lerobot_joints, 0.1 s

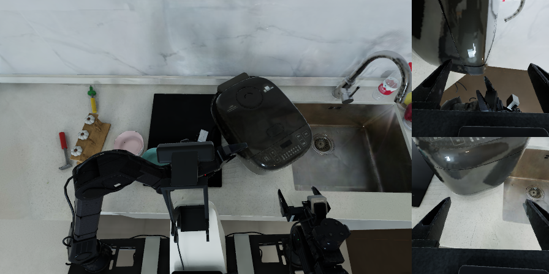R joints 1 -1 0 6 2 -1, 130 -324 387, 90 5 -42, 6 -100 2, 101. L joints -64 115 -55 -55 0 -69, 256 -143 426, 38 -90 -21, 3 -22 98, 101. Camera 20 -43 1116, 39 0 -92, -3 -100 -1
{"right_j1.pos": 1.4, "right_j2.pos": -0.8, "right_j3.pos": -0.2, "right_j4.pos": 6.3, "right_j5.pos": 1.6, "right_j6.pos": -0.8, "right_grip.pos": 100, "left_j1.pos": -64.2, "left_j2.pos": 115.2, "left_j3.pos": -55.1, "left_j4.pos": -55.2, "left_j5.pos": 0.3, "left_j6.pos": -69.3, "left_grip.pos": 100}

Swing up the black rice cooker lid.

{"right_j1.pos": 1.4, "right_j2.pos": -0.8, "right_j3.pos": -0.2, "right_j4.pos": 6.3, "right_j5.pos": 1.6, "right_j6.pos": -0.8, "right_grip.pos": 100, "left_j1.pos": -64.2, "left_j2.pos": 116.1, "left_j3.pos": -57.3, "left_j4.pos": -54.1, "left_j5.pos": 0.1, "left_j6.pos": -68.7, "left_grip.pos": 100}
